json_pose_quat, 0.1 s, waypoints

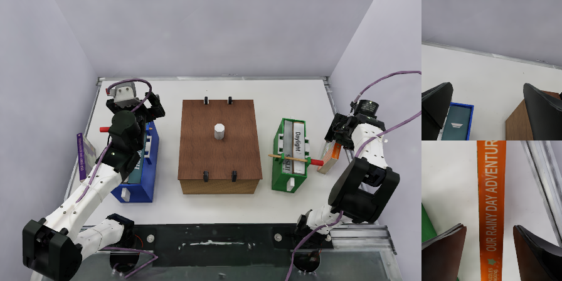R 320 -469 119, 46 -23 -86, -44 -90 0, 55. L 372 224 310, 100 5 1, 5 -98 21, 86. Camera -162 15 944, 51 -1 -86, -1 -100 0
{"right": {"position": [0.320, -0.469, 0.119], "rotation": [0.060, 0.938, -0.220, 0.259], "gripper": 0.055}, "left": {"position": [0.372, 0.224, 0.310], "rotation": [0.055, 0.699, 0.091, 0.707], "gripper": 0.086}}

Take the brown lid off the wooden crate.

{"right": {"position": [0.309, -0.450, 0.163], "rotation": [0.061, 0.938, -0.220, 0.262], "gripper": 0.056}}
